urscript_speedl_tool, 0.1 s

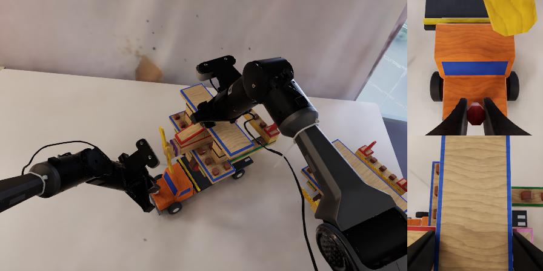R 26 468 420, -33 85 40, 85 9 51, 63. L -130 634 323, 44 86 26, 51 0 -86, 14. Camera 733, 0 79 61, 100 0 0

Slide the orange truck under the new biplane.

speedl(in_tool([-0.025, -0.003, 0.022, -0.01, -0.04, -0.06]), a=5) # right
rq_move(197) # right
speedl(in_tool([0.000, 0.000, 0.000, 0.00, 0.00, 0.00]), a=5) # left
rq_move(255) # left
